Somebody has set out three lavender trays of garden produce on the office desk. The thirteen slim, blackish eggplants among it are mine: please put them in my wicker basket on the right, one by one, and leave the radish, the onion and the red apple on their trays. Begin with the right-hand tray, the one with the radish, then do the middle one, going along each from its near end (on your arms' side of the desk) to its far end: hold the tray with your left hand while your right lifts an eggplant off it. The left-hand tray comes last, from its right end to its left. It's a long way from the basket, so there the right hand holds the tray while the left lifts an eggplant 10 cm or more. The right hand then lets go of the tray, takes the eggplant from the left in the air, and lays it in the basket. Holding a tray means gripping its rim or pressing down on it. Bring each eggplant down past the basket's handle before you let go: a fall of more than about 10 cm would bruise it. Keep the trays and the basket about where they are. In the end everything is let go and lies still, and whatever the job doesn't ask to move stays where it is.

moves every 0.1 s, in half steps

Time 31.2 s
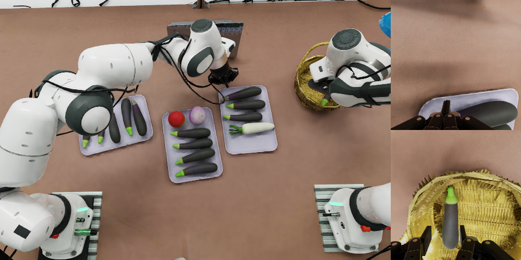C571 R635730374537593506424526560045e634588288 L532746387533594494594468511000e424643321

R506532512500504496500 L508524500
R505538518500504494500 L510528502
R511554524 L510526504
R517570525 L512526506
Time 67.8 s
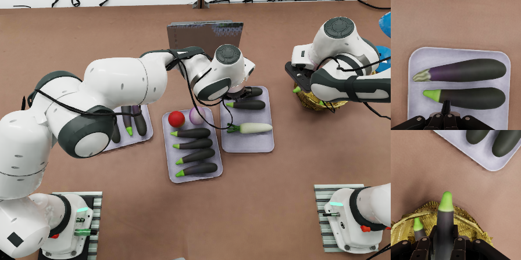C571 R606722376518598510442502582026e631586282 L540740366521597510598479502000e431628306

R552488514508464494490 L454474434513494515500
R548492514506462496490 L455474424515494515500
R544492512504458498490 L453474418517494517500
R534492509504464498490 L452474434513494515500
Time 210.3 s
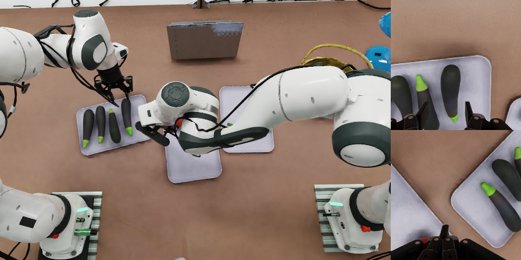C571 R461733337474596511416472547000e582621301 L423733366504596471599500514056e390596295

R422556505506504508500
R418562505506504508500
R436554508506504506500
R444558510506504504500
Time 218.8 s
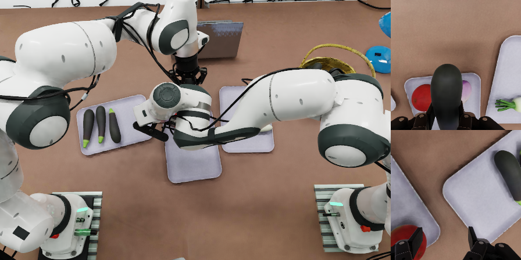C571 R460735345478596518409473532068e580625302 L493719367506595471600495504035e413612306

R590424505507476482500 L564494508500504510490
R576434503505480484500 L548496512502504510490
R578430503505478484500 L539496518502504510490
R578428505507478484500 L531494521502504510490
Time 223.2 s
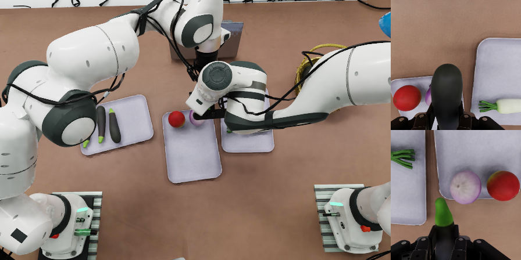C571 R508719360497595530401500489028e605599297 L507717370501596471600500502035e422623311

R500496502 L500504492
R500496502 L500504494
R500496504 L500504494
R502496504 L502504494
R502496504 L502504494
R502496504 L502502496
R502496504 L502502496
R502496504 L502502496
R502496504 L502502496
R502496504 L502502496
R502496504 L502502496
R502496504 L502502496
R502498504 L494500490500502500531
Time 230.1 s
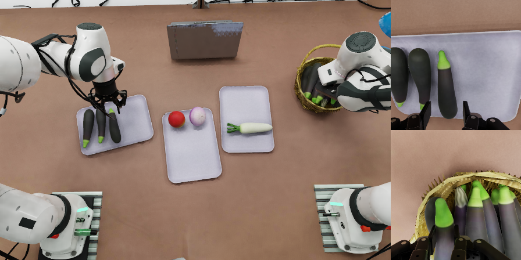C571 R638730369532595505424522561028e636586282 L414735351493593464597514518049e389593291

R505520516506502500514 L491486532512502498500
R506512512506502502513 L497482538512502498500
R508508508504502502513 L498482542512502498500
R510504504504502502510 L498484544512502498500
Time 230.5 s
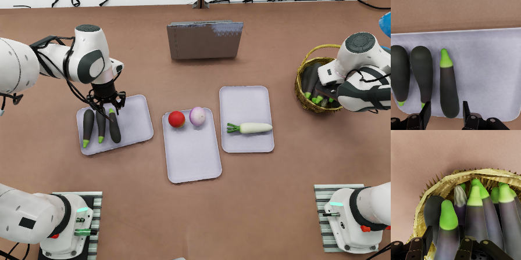C571 R639731369532595505424522561041e636586283 L414735350493593464597514518049e389593290

R506478496 L498484542512502498500
R502452488 L498484542512502498500
R481430485 L499486536510500498500
R461412482502500504500 L499488528506500498500
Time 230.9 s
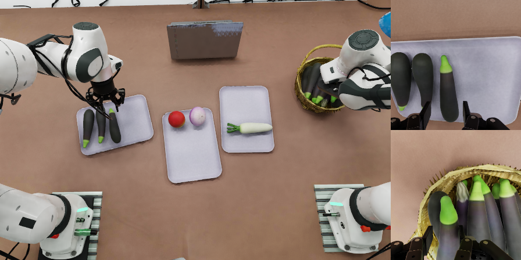C571 R639727370532595505425522562041e636586280 L413733354494595468598513518049e388592289

R447416480 L501494518
R425436479502498508500 L504500508
R409458479504496510500 L504504502
R399476480504496510500 L504504498
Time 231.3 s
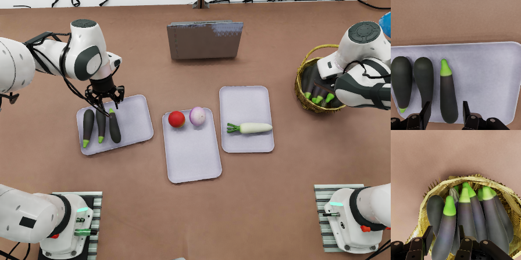C571 R630718368530595507423520561041e636584272 L413732356494595470598512518049e388592289

R421486481502498508500 L502504500
R421490479502500508500 L502504500
R417488479504502508500 L500504500
R403486478504502510500 L500504500
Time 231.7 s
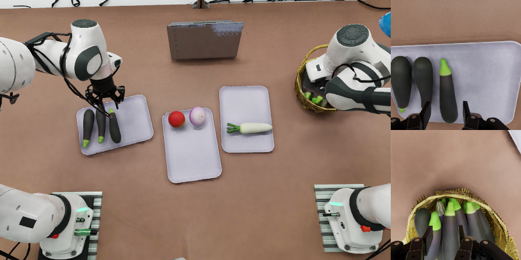C571 R618718366527596507421517559041e634584271 L414732356494595470598512518049e388592289

R421486483504504508500 L500504500
R417486485504504510460 L500504500
R414486487504504510460 L500504500
R403488484506502510460
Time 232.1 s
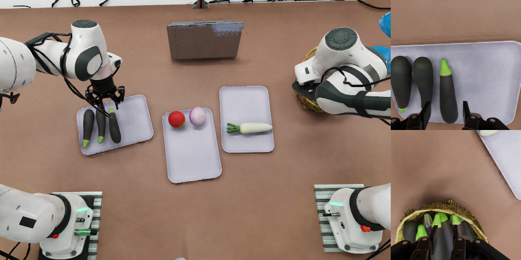C571 R607718364523597509420514558018e633584271 L413733355494595469598512518049e388592289

R418490489504502508474
R414494487504502510490
R408498489504504510500
R396502490504504512500
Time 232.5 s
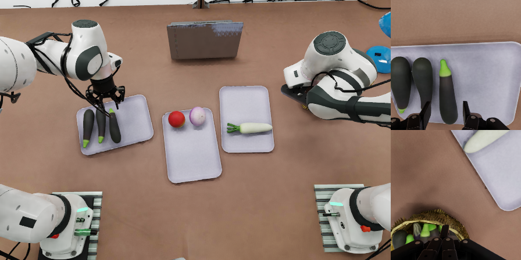C571 R596717361521597511419511557000e632584270 L414733356494595469598512518049e388593290

R412504493504504510500
R406510494502502512500
R400516496502502512500
R388520494501502514500
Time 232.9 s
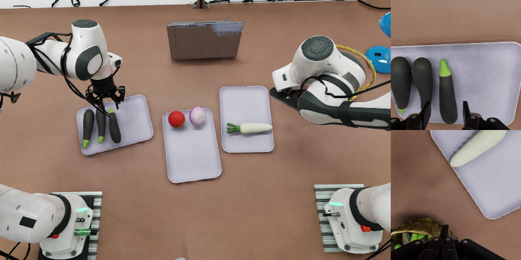C571 R586717359518598513418508556000e630584271 L414733356494595469598512518049e388593290

R406520496502504512500
R402520494502504512500
R398520496502504512500
R386520494501502514500
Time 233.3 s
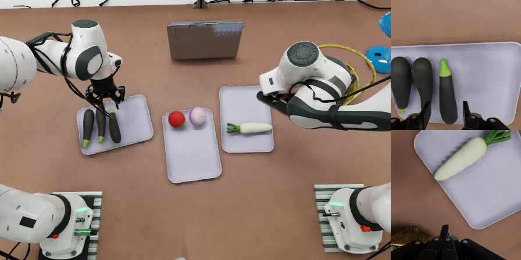C571 R574719357514598514417504556000e628585275 L414733356494595469598512518049e388593290

R404518496502502512500
R402518494502502512500
R400518494502502512500
R388520494502502512500
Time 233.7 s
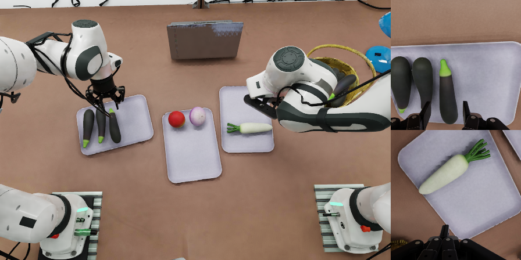C571 R564720356511598514416501555000e625586278 L414733356494595469598512518049e388593290

R408518497502502510500
R404518496502502510500
R400520498504502512500
R390520498506500512500
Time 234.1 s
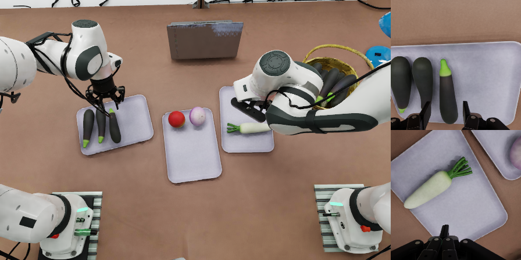C571 R551722353507599515416498554000e621588282 L414733356494595469598512518049e388593290

R408518498504500510500
R406520498504500510500
R400520498504500510500
R390520498506500510500
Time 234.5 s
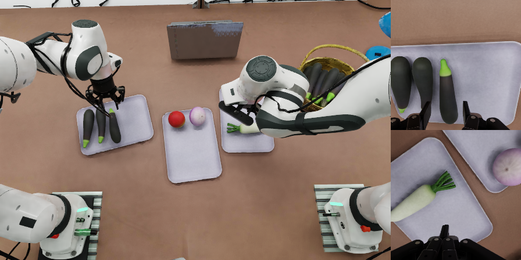C571 R539724352503599516416494553000e617590287 L414733356494595469598512518049e388593290

R406518498504500508500
R402520496504500510500
R400520496504500510500
R390520496504500512500
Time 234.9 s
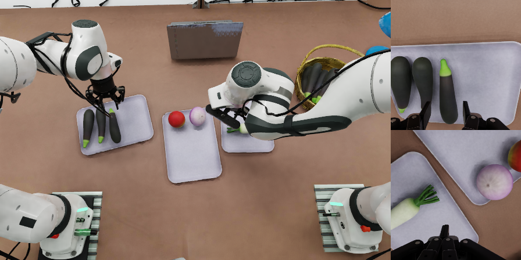C571 R528725350500599517415491552000e612593291 L414733356494595469598512518049e388593290

R406518496504502510500
R402520496504500510500
R398520496504500510500
R388522494504500512500
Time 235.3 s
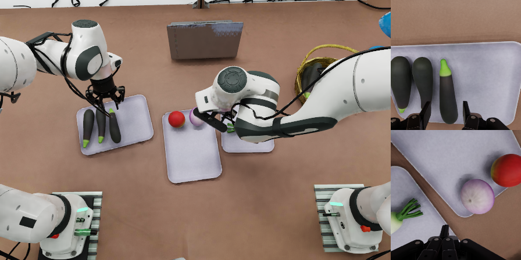C571 R517727349497598518415488551000e607597294 L414733356494595469598512518049e388593290

R406518494504500510500
R402520494504500512500
R398522494504500512500
R388522494504500512500
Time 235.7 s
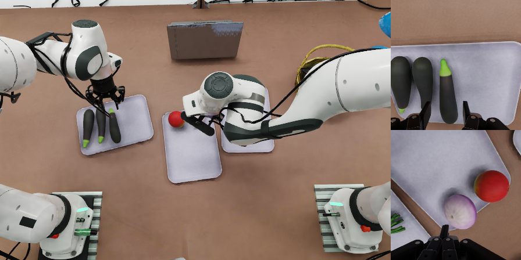C571 R505729347493598519415484550000e602601297 L413733356494595469598512518049e388593290

R406520496504502510500
R402522496504502510500
R400522498504502510500
R390522496506500510500
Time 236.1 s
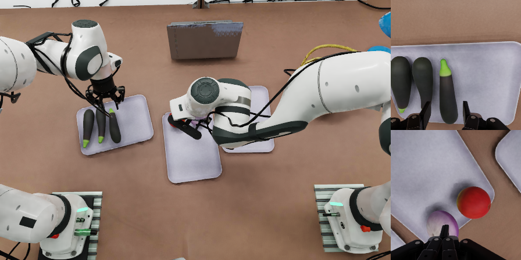C571 R493730345489597519415481549000e596606299 L414733356494595469598512518049e388593290

R410520499506502508500
R408522498504502508500
R404522498504502508500
R394522498506500510500
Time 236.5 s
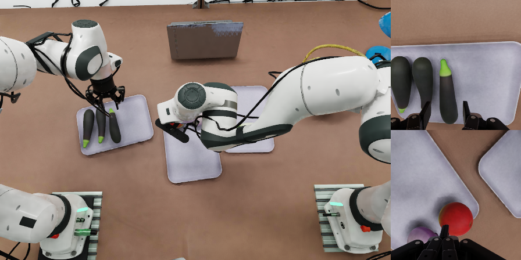C571 R481732343485597520415477547000e590611301 L414733356494595469598512518049e388593290

R414520499506502508500
R410524497506502508500
R406524496506502508500
R396524496506502508500
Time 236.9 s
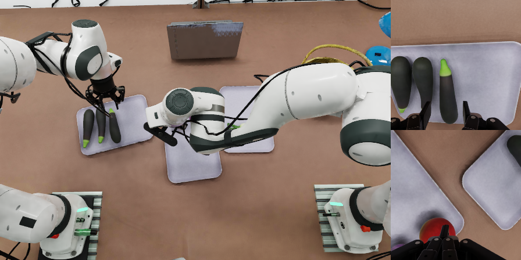C571 R470734341481596521415473546000e584618301 L414733356494595469598512518049e388593290

R392536494506502508500
R392546496506502508500
R398552498506502508500
R426542503504504506500
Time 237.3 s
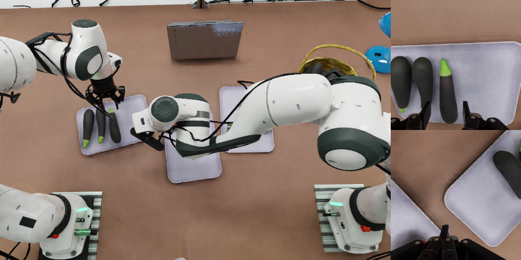C571 R458739339478595522416470545000e577627301 L414733356494595469598512518049e388593290

R438542508504504504500
R448536510504504504500
R452534510504504504500
R454532508
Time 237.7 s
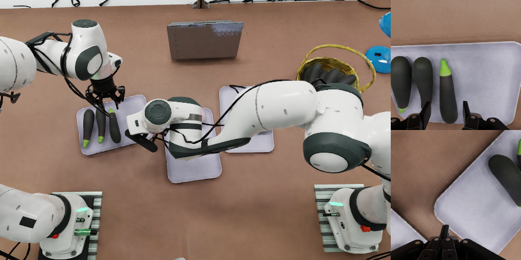C571 R452744340477595522416469545000e573635301 L414733356494595469598512518049e388593290

R458530506
R462526505
R466524505
R468522505
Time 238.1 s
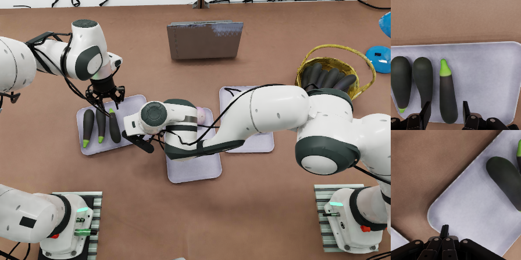C571 R449747340477595522417469546000e571640301 L414733356494595469598512518049e388593290

R470520505
R472520505
R476516503
R480512503
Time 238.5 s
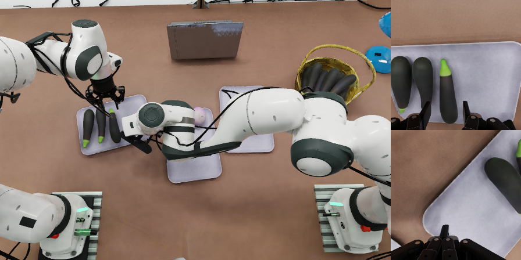C571 R447749340477595522417469546000e570643300 L414733356494595469598512518049e388593290

R482508503
R486506503
R488506502
R492506502
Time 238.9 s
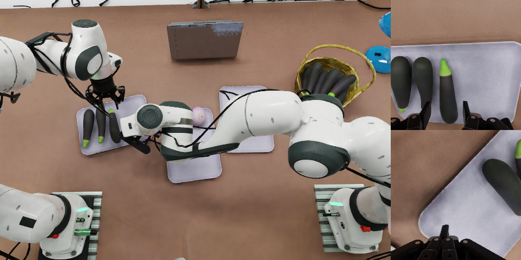C571 R445750340476594523417468545000e569645300 L414733356494595469598512518049e388593290

R496504502
hold
hold
hold
